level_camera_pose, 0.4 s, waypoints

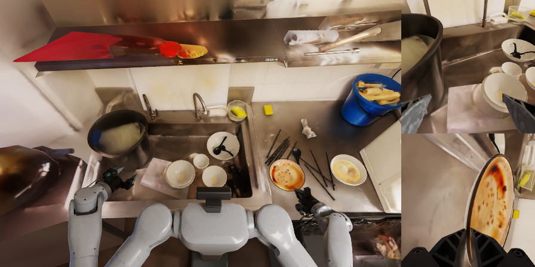R 447 1077 362, -24 57 78, -17 -82 55, 3. L -370 968 420, 35 56 75, 91 -1 -41, 78. Camera 1302, -2 83 55, 100 3 0
R612769341476557578483418555003 L408742355535556575591499459078

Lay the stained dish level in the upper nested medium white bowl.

R579769363462558572473418551000
